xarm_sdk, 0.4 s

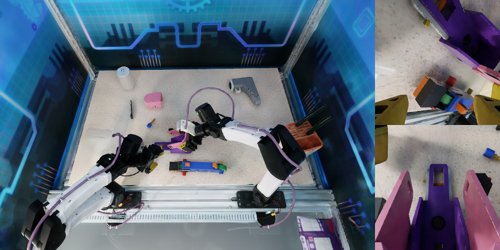R 247 29 104, 1 77 -64, 100 -1 1, 73. L 161 131 86, 32 -60 -73, 56 -50 66, 60. Camera -164 -8 951, 49 1 -87, 0 -100 -2
right.set_servo_cartesian([247.1, 28.5, 104.3, 178.9, -50.6, 90.6])
right.set_gripper_position(662)
left.set_servo_cartesian([161.3, 130.8, 85.8, 138.0, 10.2, 39.1])
left.set_gripper_position(543)

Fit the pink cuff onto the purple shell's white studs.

right.set_servo_cartesian([246.5, 18.8, 105.6, 179.6, -64.9, 90.3])
right.set_gripper_position(547)
left.set_gripper_position(548)
